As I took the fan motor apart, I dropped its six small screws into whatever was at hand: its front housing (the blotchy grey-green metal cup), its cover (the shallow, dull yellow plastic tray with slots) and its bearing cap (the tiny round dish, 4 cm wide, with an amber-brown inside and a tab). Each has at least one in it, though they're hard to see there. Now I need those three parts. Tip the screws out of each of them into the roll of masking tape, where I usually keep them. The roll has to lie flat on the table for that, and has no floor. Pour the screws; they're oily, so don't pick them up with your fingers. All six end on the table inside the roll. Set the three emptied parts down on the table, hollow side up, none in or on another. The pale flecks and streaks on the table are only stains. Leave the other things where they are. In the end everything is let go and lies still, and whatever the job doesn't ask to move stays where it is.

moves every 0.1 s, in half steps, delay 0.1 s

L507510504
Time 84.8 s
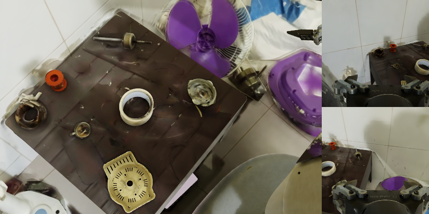C568 R571675377429559540549499587103e669636268 L456674260457555571586502551103e569637165

L516522507
L531542514503500500500e514464480
L540556517e514452472
L543554514
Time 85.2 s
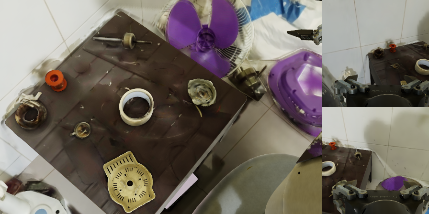C568 R571675377429559540549499587103e669636268 L460681263456553572586502551103e571634164

L538550515501502499500
L540554517e503474483
L547564518503500497500e494468475
L535544512
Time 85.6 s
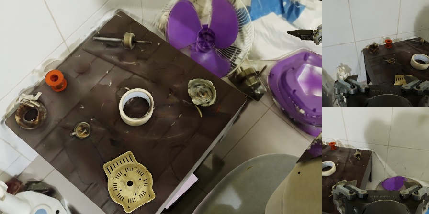C568 R571675377429559540549499587103e669636268 L467691266455552573586502551103e572629161

L534546511
L536552515501500501500e487488485
L545562519e481488482
L535544512501502499500
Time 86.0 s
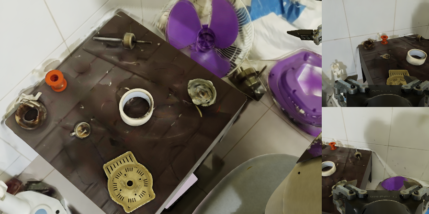C568 R571675377429559540549499587103e669636268 L474700269455551573586502551103e571627159

L534542514
L537552517503502500500e483504495
L543560519e477508492
L531544511
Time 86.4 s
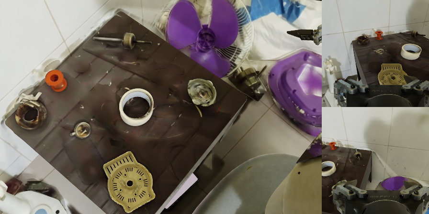C568 R571675377429559540549499587103e669636268 L480709272456550575586501550103e569628159

L526534511
L523532511501500501500
L524532512e479506493
L520528508e470504488
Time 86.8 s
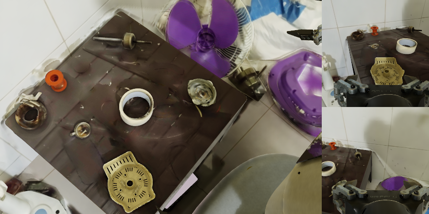C568 R571675377429559540549499587103e669636268 L485716274455549575586501551103e567629159

L517522508
L513516507503500500500
L509512506
L510514504e480502492
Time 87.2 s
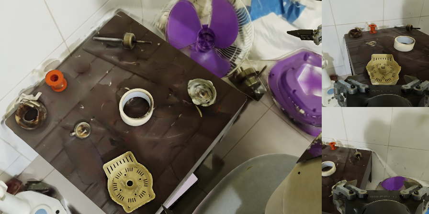C568 R571675377429559540549499587103e669636268 L487719275456549575586501550103e564630158

L507512504e476502490
L510510504
L509510506
L507508504
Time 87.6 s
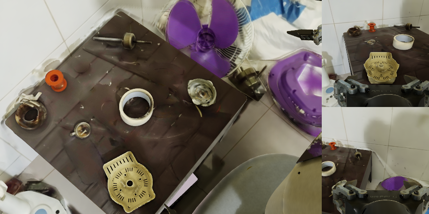C568 R571675377429559540549499587103e669636268 L489721276456549575586501550103e562631157

L503504503
Le490500496
Le489500494
hold
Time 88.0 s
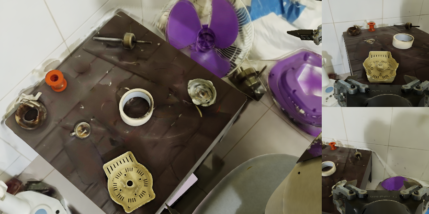C568 R571675377429559540549499587103e669636268 L489722276455549575586501551103e562631157

hold
hold
L499506507
L496514513
L490522521
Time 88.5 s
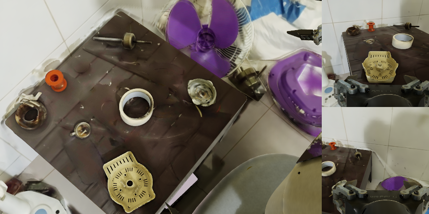C568 R571675377429559540549499587103e669636268 L489723277456548576586501550103e561633158

L489526523
L490520518
L492516514e479518504
L493516513e477516503
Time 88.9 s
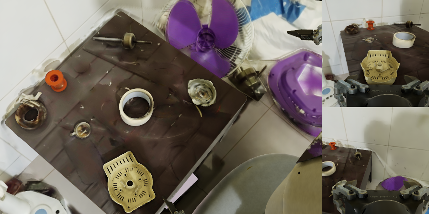C568 R571675377429559540549499587103e669636268 L487727281455548575586501551103e559638161

L493514513
L494512509
L494510509
L497506503
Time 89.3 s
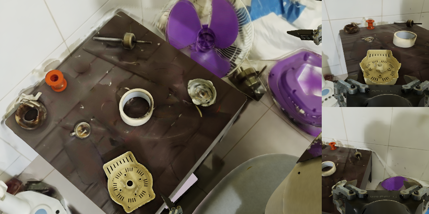C568 R571675377429559540549499587103e669636268 L486729283456548576586501550103e556640162

L496506504
L496508507
L496510507e484508502
L499506504e483504497
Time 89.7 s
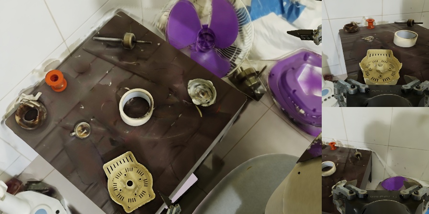C568 R571675377429559540549499587103e669636268 L485730285455548575586501551103e556641163

hold
hold
hold
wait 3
L500500500500500500462
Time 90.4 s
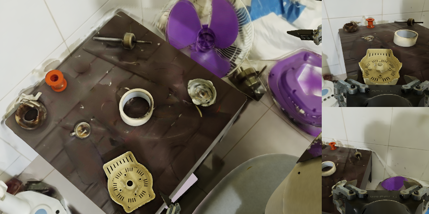C568 R571675377429559540549499587103e669636268 L485730285456548575586501550103e554642162

L500500500500500500462
L500500500500500500472
L500500500500500500484
L500500500500500500484
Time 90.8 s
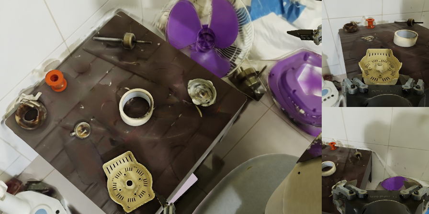C568 R571675377429559540549499587103e669636268 L485730285456548575586501550083e554641162

L500500500500500500484
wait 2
L500486500
L500470500
L499460501
L497458500
L497474500
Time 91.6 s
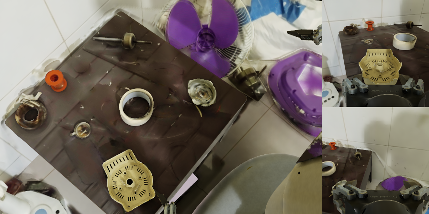C568 R571675377429559540549499587103e669636268 L485725285456549575586501550083e554640160

L497488500
L497496497
L497496497
L497498497
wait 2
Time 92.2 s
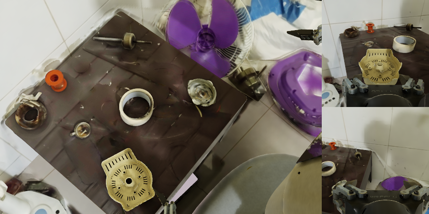C568 R571675377429559540549499587103e669636268 L485723285456548575586501550083e554639160

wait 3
L496496510500506500490
L490496518500510500490
L476490536501518501490
L471488550500528500490
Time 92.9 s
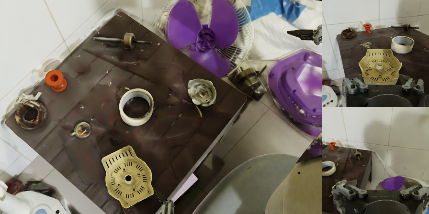C568 R571675377429559540549499587103e669636268 L484722288462548579590500543083e548640160

L461486557500532503490
L457482561500534503490
L468490541499522501490
L468492544500522503490
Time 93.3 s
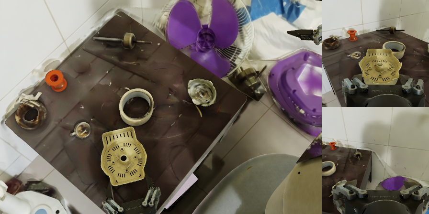C568 R571675377429559540549499587103e669636268 L477719299479548585597501523083e531646162

L472498554500532500490
L468494541500522503490
L468496539496520504490
L479500547493532504490
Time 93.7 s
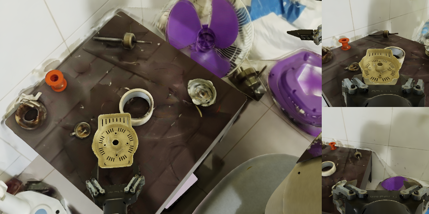C568 R571675377429559540549499587103e669636268 L474719307496549587600501505083e516649168

L462490550490534513490
L467492543487532516490e421510549
L475490540486530517490e427506549
L474488538486530517490
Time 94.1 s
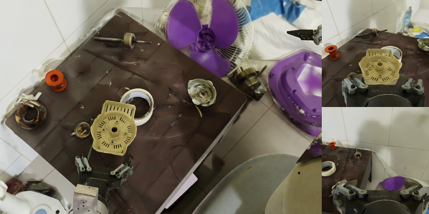C568 R571675377429559540549499587103e669636268 L469717316511557582598510480083e500651177

L479484536486528520490
L479484533483526523490
L489480528485524524490
L489472528486522528490
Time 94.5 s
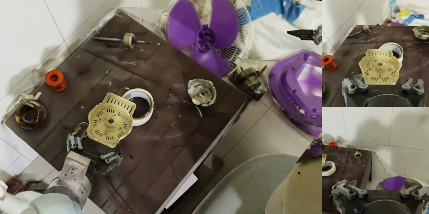C568 R571675377429559540549499587103e669636268 L465714322516568572589521460083e487649186

L497472525486524528490
L500470528489524528490
L499472527492524528490
L502474527492526526490
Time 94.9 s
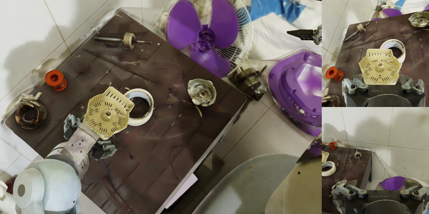C568 R571675377429559540549499587103e669636268 L464709326512577563576534444083e478646192

L500478525493528527490
L500478528496530527490
L505482527496530524490
L503482528496530524490
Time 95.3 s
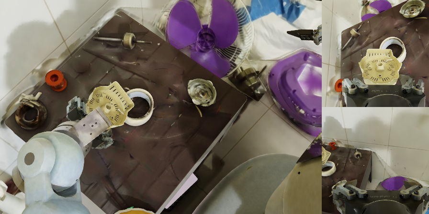C568 R571675377429559540549499587103e669636268 L464706330509582557555544428083e472643199

L507484527499530524490
L507486527500530523490
L510488521502532521490
L509486523503532523490
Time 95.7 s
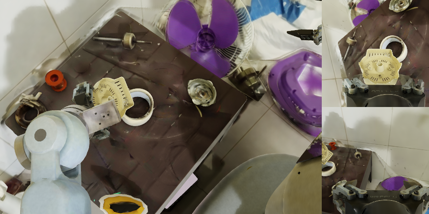C568 R571675377429559540549499587103e669636268 L466703335508583555529551419082e468641204

L510490518503530523490e494498514
L513490518504530524490e496500510
L517492514506530523490
L517490514507530521490
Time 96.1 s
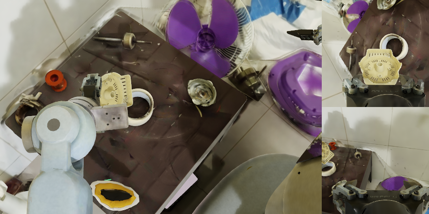C568 R571675377429559540549499587103e669636268 L468701338506583556501556417082e466640206

L514494508509528523490
L517494505512528523490
L523496500513528524490
L523500497513526524490
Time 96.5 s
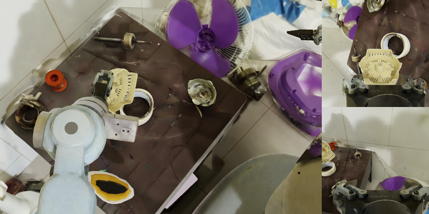C568 R571675377429559540549499587103e669636268 L470699340504578562474561425082e465638203

L525502491514524522490
L525502488516524524490
L527504484519522524490
L528504483520518522490
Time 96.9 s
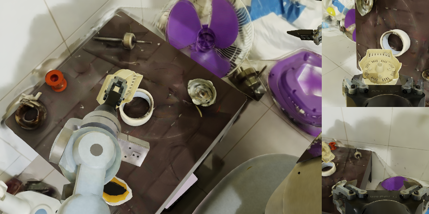C568 R571675377429559540549499587103e669636268 L473698339501570572451563440082e466635195

L527510476520516522490
L529510476521514524490
L527516473521510524490e525498454
L528516474519508518490e525502463
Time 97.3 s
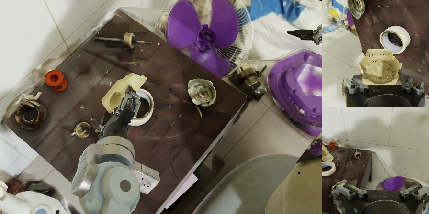C568 R571675377429559540549499587103e669636268 L477699335497556583434560456083e469632187

L521516479514506511490
L513512484511504511490
L508514486510502510490
L510512487509502508490
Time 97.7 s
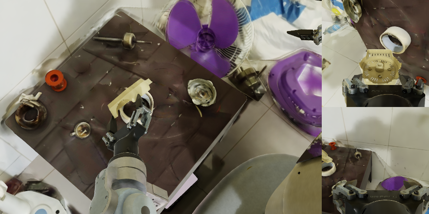C568 R571675377429559540549499587103e669636268 L480700332495547588427559465083e473633182

L507512487509502508490
L506510491506500506490
L504512490504500504490
L506508491507502507490
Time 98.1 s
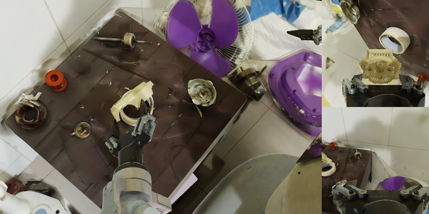C568 R571675377429559540549499587103e669636268 L481701331493542591424557468083e474633180

L506510494
L504510496
hold
hold
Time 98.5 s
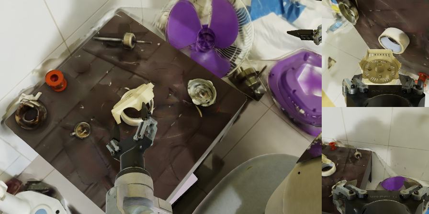C568 R571675377429559540549499587103e669636268 L482702330493540591423556469083e475633180

L501488501501492484490
L501476501504486470490
L500478503507480453490
L497492500508474438490
L497496500509464422490
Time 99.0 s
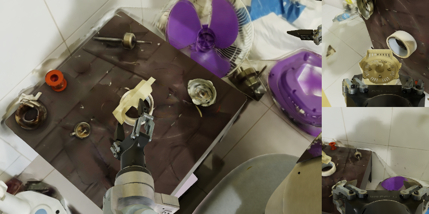C568 R571675377429559540549499587103e669636268 L483700330494540592452579462083e477634178

L499498501510458409490
L500496503512458405490
L499496501510460407490
L496498501509464419490e551532485
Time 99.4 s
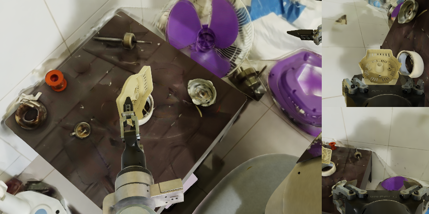C568 R571675377429559540549499587103e669636268 L483699330493539592527589465083e483638176

L496496501509468431490e552532487
L497500494505478458490
L497502489503490486490
L501504482503488486490
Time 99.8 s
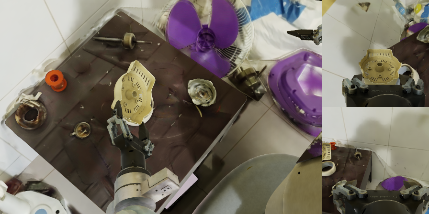C568 R571675377429559540549499587103e669636268 L483699329490537592560576475083e491642173

L503506472504482482490
L504508465505478477490
L505510460504476473490
L505514458504476473490
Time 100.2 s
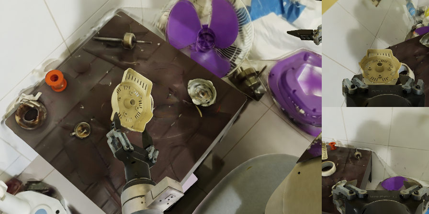C568 R571675377429559540549499587103e669636268 L483700322482537591574566488083e496641168

L505512458507476473490
L507518456505474472490
L507522453504474473490
L507526450504476473490
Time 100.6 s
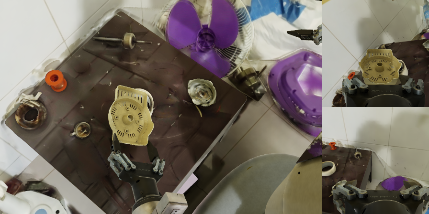C568 R571675377429559540549499587103e669636268 L483704314473538589587550505083e504640163

L505528449505476472490
L505532449505474474490e556496477
L505536446504474473490e561496478
L505540443504474473490
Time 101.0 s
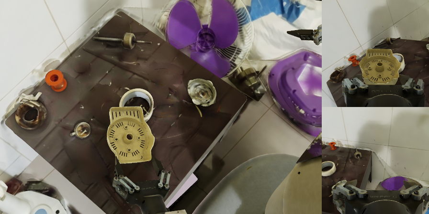C568 R571675377429559540549499587103e669636268 L485710304465540585592531523082e513638158

L501540442504474473490
L504546442504476473490
L502546443504476476490
L501532462501484484490
